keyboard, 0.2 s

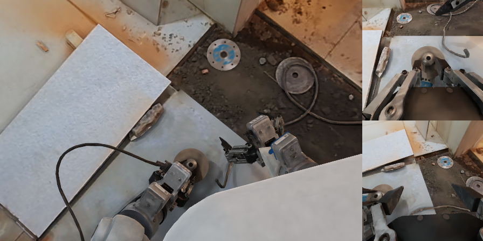R 128 1058 239, -40 71 58, 82 0 57, 101. L 19 1089 151, 43 71 56, 79 0 -61, 27. Camera 1190, 0 97 23, 100 0 0

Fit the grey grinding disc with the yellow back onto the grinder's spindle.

L> f5 x27
